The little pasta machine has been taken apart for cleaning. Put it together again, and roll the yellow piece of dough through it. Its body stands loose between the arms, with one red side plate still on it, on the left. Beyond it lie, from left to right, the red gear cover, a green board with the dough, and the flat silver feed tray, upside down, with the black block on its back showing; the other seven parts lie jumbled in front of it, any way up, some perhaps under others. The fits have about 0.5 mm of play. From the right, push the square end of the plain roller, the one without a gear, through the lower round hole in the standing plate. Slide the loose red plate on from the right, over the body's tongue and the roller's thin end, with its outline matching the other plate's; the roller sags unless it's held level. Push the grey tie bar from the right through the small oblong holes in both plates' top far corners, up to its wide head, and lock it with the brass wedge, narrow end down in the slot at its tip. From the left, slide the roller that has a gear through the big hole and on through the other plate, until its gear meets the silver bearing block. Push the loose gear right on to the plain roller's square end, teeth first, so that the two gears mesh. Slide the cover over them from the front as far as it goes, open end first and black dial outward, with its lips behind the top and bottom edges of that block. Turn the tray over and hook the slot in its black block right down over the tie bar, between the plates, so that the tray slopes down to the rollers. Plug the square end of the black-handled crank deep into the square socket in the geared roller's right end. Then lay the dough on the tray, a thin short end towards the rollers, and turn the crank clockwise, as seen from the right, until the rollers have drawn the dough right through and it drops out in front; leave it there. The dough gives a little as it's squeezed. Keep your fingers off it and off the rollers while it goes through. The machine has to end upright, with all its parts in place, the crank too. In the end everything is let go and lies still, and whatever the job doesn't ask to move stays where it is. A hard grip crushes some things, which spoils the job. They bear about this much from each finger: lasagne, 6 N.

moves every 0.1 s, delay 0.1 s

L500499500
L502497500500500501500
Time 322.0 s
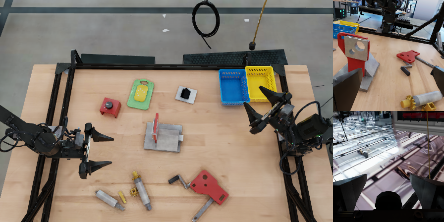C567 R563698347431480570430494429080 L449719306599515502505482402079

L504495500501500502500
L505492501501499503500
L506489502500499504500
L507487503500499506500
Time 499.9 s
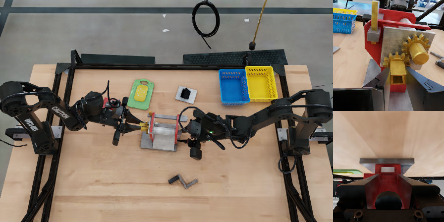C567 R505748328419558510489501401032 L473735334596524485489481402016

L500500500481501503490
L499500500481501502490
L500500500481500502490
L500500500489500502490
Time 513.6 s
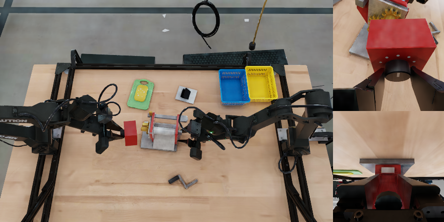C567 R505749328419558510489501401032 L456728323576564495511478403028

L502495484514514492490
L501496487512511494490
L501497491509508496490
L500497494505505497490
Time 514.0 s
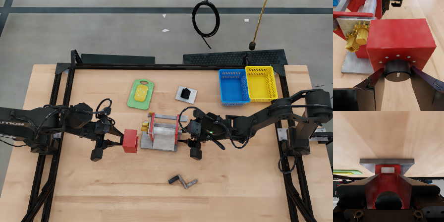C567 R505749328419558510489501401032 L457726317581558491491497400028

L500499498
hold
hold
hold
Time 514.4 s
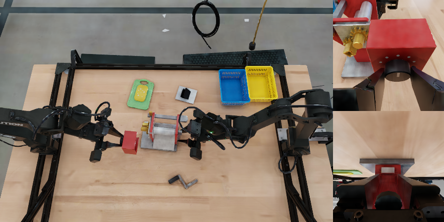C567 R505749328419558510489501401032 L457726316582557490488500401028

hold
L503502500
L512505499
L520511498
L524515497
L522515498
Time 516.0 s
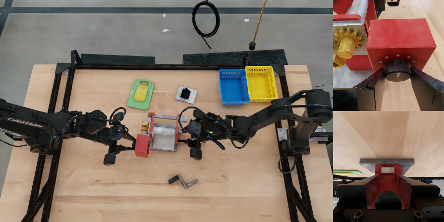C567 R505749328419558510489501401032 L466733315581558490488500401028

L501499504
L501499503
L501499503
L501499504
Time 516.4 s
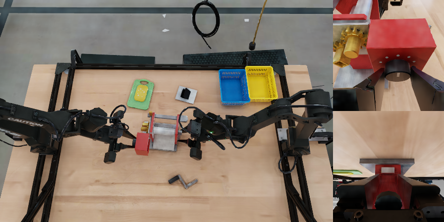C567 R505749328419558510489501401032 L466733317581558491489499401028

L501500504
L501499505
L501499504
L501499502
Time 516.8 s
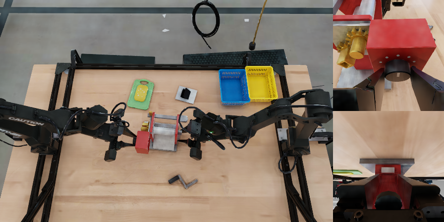C567 R505749328419558510489501401032 L467733318581558491489499401028

L500500501
hold
hold
hold
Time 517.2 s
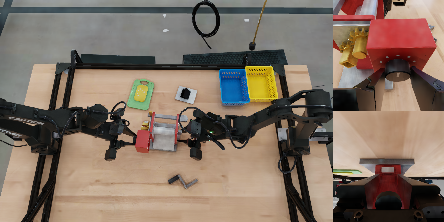C567 R505749328419558510489501401032 L467733319581558491489499401028

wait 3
L500500501
L501500505
L501499509
L501500510
L502500510501501500490
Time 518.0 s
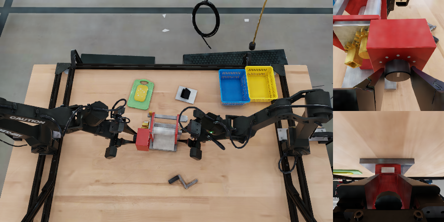C567 R505749328419558510489501401032 L467732321581558490489499401028

L502500510
L501500509
L501500506
L501499507
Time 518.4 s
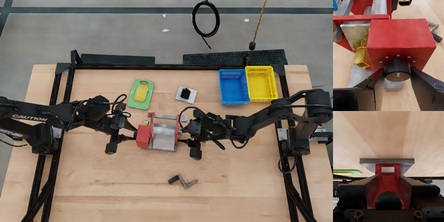C567 R505748328419558510489501401032 L467733324581558490488500401028

L501499506
L501500506
L501500506
L501500506
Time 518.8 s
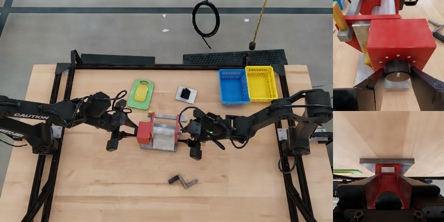C567 R505748328419558510489501401032 L468733327581558490488500401028

L501500505
L500500505
L500499503
L500500503
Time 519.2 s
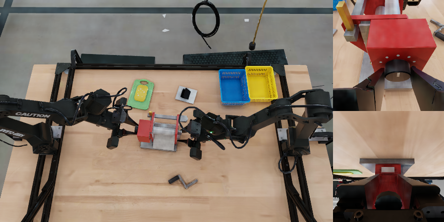C567 R505748328419558510489501401032 L468733329581558490488500401028

L501500504
L501500505
L501500505
L500500503
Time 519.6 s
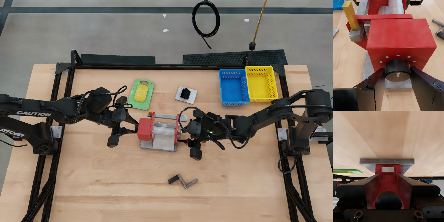C567 R505748328419558510489501401032 L468733330581558490488500401028

L501499503
L500500504
L501499505
L501500504
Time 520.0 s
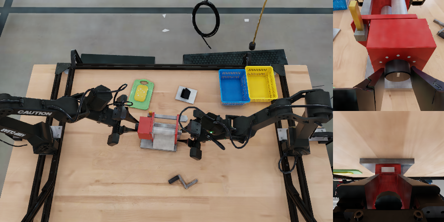C567 R505748328419558510489501401032 L468733332581558490488499401028

hold
hold
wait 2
L500500501501499500514
L500499501501499499514
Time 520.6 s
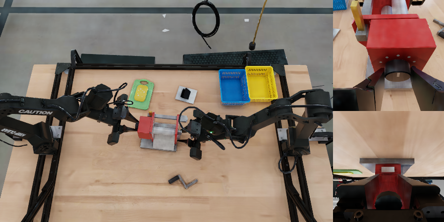C567 R505748328419558510489501401032 L468733332581558489487499401028

L500499501500500499512
hold
hold
hold
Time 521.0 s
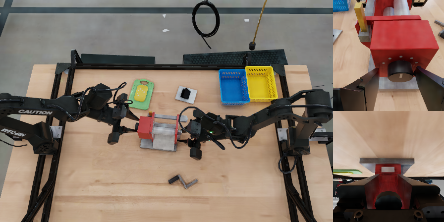C567 R505748328419558510489501401032 L468732333581557490488500401040

hold
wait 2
L492487500
L484473502
L490463507
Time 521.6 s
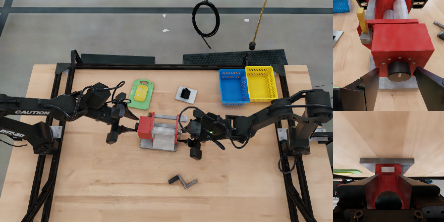C567 R505748328419558510489501401032 L466729333581557490488500401040

L498459512
L509456522501500500500
L516455529
L511473519
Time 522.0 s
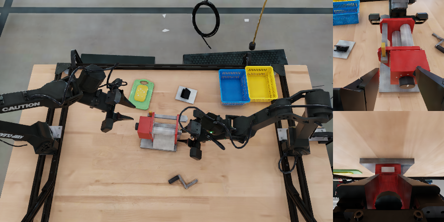C567 R505748328419558510489501401032 L467713339581557490488500401040

L504491507
hold
hold
hold
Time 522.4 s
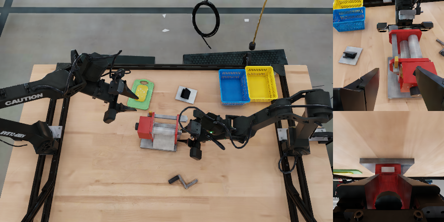C567 R505748328419558510489501401032 L469708343581557490488500401040

hold
L503504504503499501500
L511513517510496503500
L520522531518493505500
L523527538522491506500
L520524535521491506500
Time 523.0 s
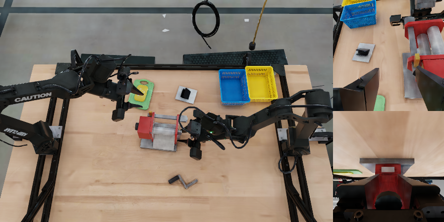C567 R505748328419558510489501401032 L474715351578562505494516402040

L513516523514494505500
L505507510507498502500
L502501502
hold
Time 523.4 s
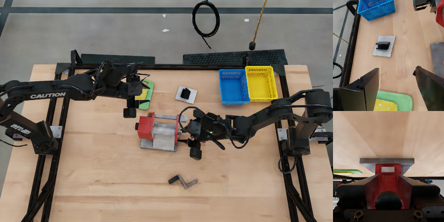C567 R505748328419558510489501401032 L478721359574564520498533406040

hold
hold
hold
R508487499500500500530
R517475498500500499530
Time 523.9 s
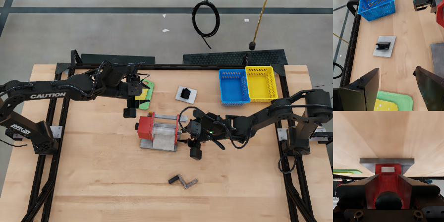C567 R505747328419558510489501401038 L478721359574564521498533406040

R522467497500500499519
R524466497
R533467496
R542470495
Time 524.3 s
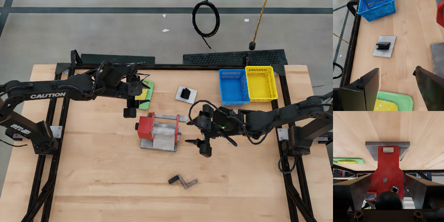C567 R513734328419558510488501401061 L478721359574564521498533406040

R528484496
R510497498
R501502500
hold
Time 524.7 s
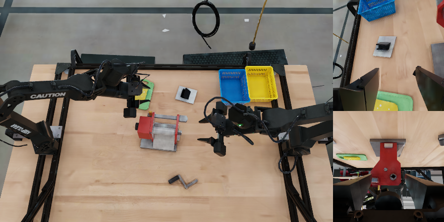C567 R522728327419558510488501401061 L478721359574564521498533406040

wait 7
R498501504500501498500
R493504518501503495500
R486507537501505490500
R483513554501507486500
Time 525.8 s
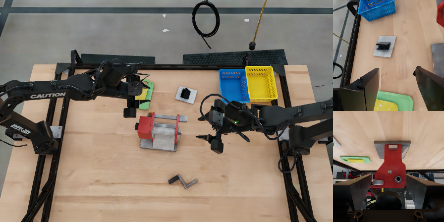C567 R520729332423562513485502401061 L478721359574564521498533406040

R484519565499508483500
R490525573497508483500
R498527574495508484500
R504527568494507487500
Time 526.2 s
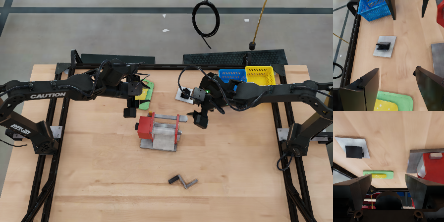C567 R515738358441578518475504403061 L478721359574564521498533406040

R507524553494506490500
R506515534496503494500
R502505514
R499500502
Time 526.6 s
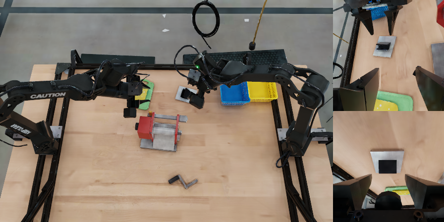C567 R518746376452586516469501405061 L478721359574564521498533406040

hold
hold
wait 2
R495508502
R485525506
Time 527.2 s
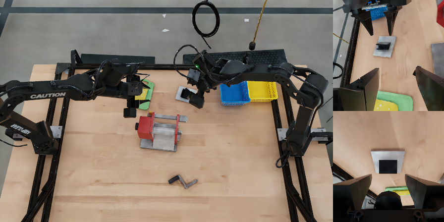C567 R517747376452586516469501405061 L478721359574564521498533406040

R483530506
R490517503
R498504501
hold
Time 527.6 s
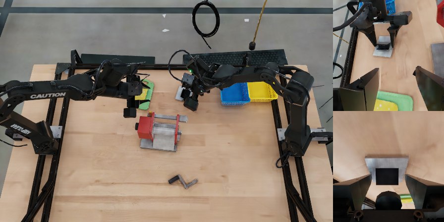C567 R513755377452587515470500405061 L478721359574564521498533406040

hold
hold
R500499501500500500460
R500500500500500500460
R500500501500500500460
